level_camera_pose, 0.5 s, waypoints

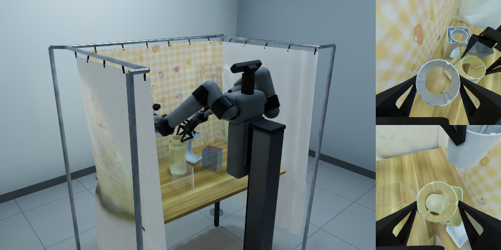R -47 760 1858, -67 71 -24, -34 0 94, 89. L -187 696 1874, 36 71 61, 87 -1 -50, 82. Camera 981, 0 34 94, 100 0 0
R488690715433571476466500594089 L453674719536571561587499450082

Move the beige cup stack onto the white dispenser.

R485692713433571476466500594089 L453674719536571561587499450075
